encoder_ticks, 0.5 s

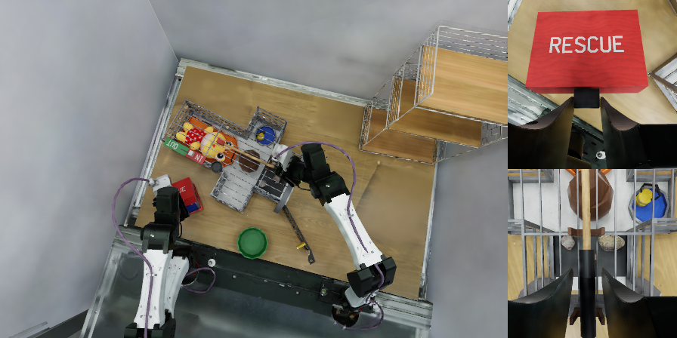R joints 36 115 104 -41 -29 -32, 374 38 159, 15 70 -69, 97 -23 -2, 34. L joints 10 48 46 -61 -14 -21, 166 363 128, 40 31 -86, 58 -81 -2, 30. Camera 172 93 1117, 19 4 -98, 23 -97 0
2452,3358,3227,1583,1717,1689,34,2156,2594,2576,1359,1891,1805,30

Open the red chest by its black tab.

2452,3358,3228,1582,1717,1689,34,2196,2633,2636,1396,1906,1839,28
